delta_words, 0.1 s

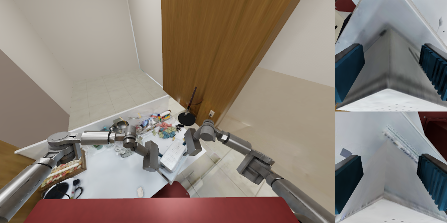R 126 655 286, -27 96 -1, 8 1 -100, 57. L -27 665 211, 47 88 3, -8 1 100, 58. Base. Camera 854, 1 70 72, 100 -1 0

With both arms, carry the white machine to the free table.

R left 2 up 2 near 2 ccw 2 close 2 L right 7 up 3 away 1 ccw 2 close 2 B500500500
